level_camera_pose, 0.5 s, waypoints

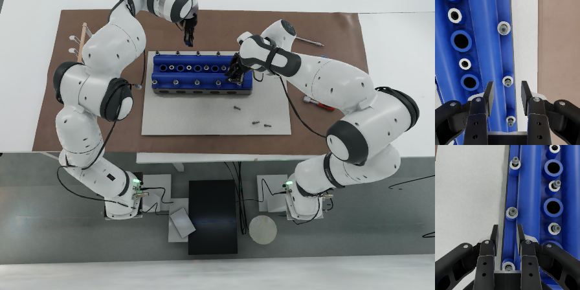R 44 997 605, -55 84 -4, -6 1 100, 27. L -118 965 766, 0 100 -1, 8 1 100, 36. Camera 1149, 0 96 29, 100 0 0
R511749401445584496494501600027 L471741442500600499508501600036

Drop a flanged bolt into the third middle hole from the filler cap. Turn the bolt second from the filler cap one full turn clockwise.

R527750387470595502500498600027 L481746429499600500478500598037
